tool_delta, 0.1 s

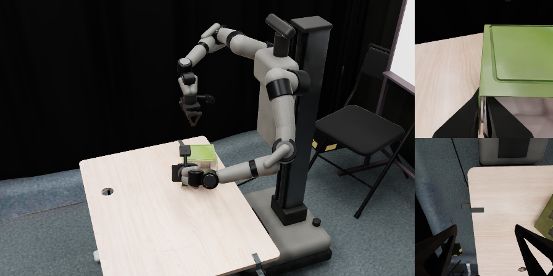R -77 1104 1769, -1 100 1, 33 1 -94, 90. L -100 1156 1465, -16 47 87, 99 7 14, 7. Camera 1245, 0 56 83, 100 0 0

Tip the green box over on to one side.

R500500500500500500499 L516515489508499515493
